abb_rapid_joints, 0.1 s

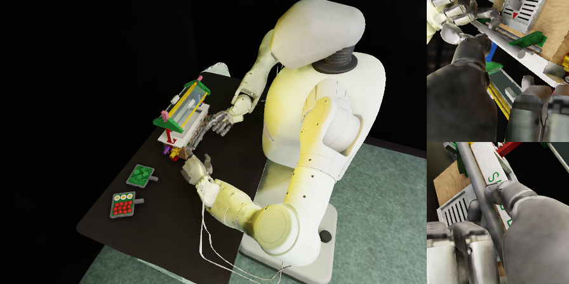R joints 76 -36 -24 102 39 -28 19, 426 33 116, 46 88 8, -20 2 98, 11, tips -28 -87 194, -25 -102 194, -15 -76 100, 4 -80 92, 22 -87 79. L joints 30 -71 23 100 -82 -35 21, 398 180 122, 24 -84 -49, 95 8 31, 58, tips -41 72 198, -39 140 198, -12 79 98, 5 80 91, 24 86 80. Camera 148 690 863, 22 -61 -76, -94 -34 0
T_ROB_R: MoveAbsJ [76.3,-35.6,-23.7,101.9,39.3,-27.6,18.8], vmax, fine, tool0;
T_ROB_R: g_MoveTo 10.7;
T_ROB_R: Set_thumb [-28.0,-87.3,194.3];
T_ROB_R: Set_index [-25.0,-101.8,194.5];
T_ROB_R: Set_middle [-15.5,-75.8,99.6];
T_ROB_R: Set_ring [3.7,-80.2,92.2];
T_ROB_R: Set_little [22.1,-87.1,79.2];
T_ROB_L: MoveAbsJ [30.4,-70.6,23.4,100.2,-82.0,-35.0,20.8], vmax, fine, tool0;
T_ROB_L: g_MoveTo 58.4;
T_ROB_L: Set_thumb [-40.8,71.9,198.4];
T_ROB_L: Set_index [-39.3,140.4,197.6];
T_ROB_L: Set_middle [-12.2,79.2,97.7];
T_ROB_L: Set_ring [5.3,80.2,91.3];
T_ROB_L: Set_little [24.5,85.7,80.5];

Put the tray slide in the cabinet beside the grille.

T_ROB_R: MoveAbsJ [75.0,-34.8,-24.2,101.2,37.5,-27.7,22.5], vmax, fine, tool0;
T_ROB_R: g_MoveTo 0.0;
T_ROB_R: Set_thumb [-28.1,-87.1,194.5];
T_ROB_R: Set_index [-25.1,-102.0,194.6];
T_ROB_R: Set_little [22.0,-87.3,79.1];
T_ROB_L: g_MoveTo 60.0;
T_ROB_L: Set_index [-39.1,140.0,197.6];
T_ROB_L: Set_middle [-12.3,79.3,97.6];
T_ROB_L: Set_ring [5.3,80.3,91.1];
